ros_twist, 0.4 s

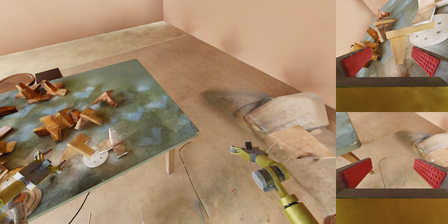R 552 -413 105, 72 0 -69, 0 -100 1, 83. L 484 593 127, 86 -4 -50, -39 -68 -62, 82. Base. Camera 60 0 915, 69 0 -72, 0 -100 0

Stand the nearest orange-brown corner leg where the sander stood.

right_twist: {linear: {x: 0.000, y: 0.000, z: 0.000}, angular: {x: 0.00, y: 0.00, z: 0.00}}
right_gripper: {position: 0.083}
left_twist: {linear: {x: 0.003, y: -0.009, z: -0.019}, angular: {x: -0.13, y: -0.04, z: 0.13}}
left_gripper: {position: 0.083}
cmd_vel: {linear: {x: 0.000, y: 0.000}, angular: {z: 0.000}}
